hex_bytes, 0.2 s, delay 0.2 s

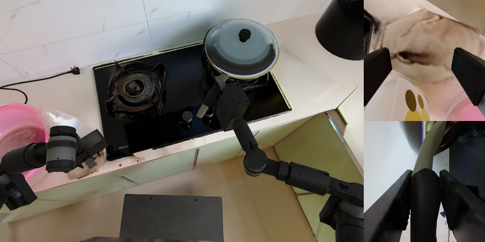R 116 652 409, -28 15 95, -9 98 -19, 24. L -363 790 165, -19 98 -1, -75 -16 -64, 63. Camera 832, -2 93 37, 100 2 0

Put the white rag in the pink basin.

800800800800800800FFF7EA80E7D17FB7F9802FFF
